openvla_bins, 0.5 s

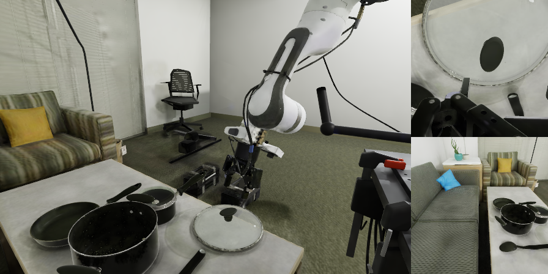R 95 177 730, -26 96 11, 53 24 -81, 85. Camera 516, 0 -96 -29

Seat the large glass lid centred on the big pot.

134 126 135 127 131 130 244
